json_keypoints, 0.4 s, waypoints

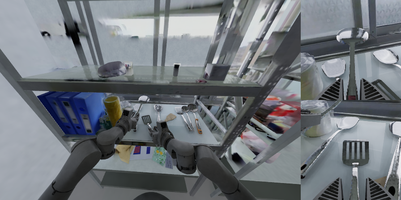R 484 2 44, 80 33 -50, 36 -93 -4, 38. L 560 124 121, 93 -19 -33, -24 -96 -13, 26. Base. Camera 52 22 541, 87 -1 -50, -1 -100 1
{"right": {"points": [388.0, -37.5, 103.7, 473.7, 29.3, 44.9, 494.5, -24.9, 42.3]}, "left": {"points": [448.5, 146.5, 161.1, 554.0, 101.9, 118.4, 565.1, 146.5, 124.4]}, "base": [0.0, 0.0, 0.000]}

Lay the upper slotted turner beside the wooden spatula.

{"right": {"points": [390.6, -33.5, 83.4, 476.9, 31.8, 24.4, 496.8, -21.0, 22.1]}, "left": {"points": [448.3, 146.4, 161.1, 556.9, 114.6, 120.0, 561.7, 133.8, 122.6]}}
